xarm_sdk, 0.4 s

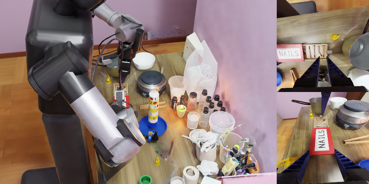R 181 85 15, 6 82 -57, 100 -8 0, 76. L 204 266 51, -21 2 -98, 8 100 0, 25. Camera 104 -983 1110, 11 73 -67, 99 -14 0
right.set_servo_cartesian([181.3, 85.0, 15.4, -179.7, -55.1, 85.2])
right.set_gripper_position(624)
left.set_servo_cartesian([204.1, 265.7, 51.5, -179.9, -12.1, 175.1])
left.set_gripper_position(202)

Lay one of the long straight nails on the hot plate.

right.set_servo_cartesian([181.4, 85.0, 15.4, -179.7, -55.1, 85.2])
right.set_gripper_position(288)
left.set_servo_cartesian([198.5, 267.6, 36.3, -179.8, -11.9, 176.5])
left.set_gripper_position(93)
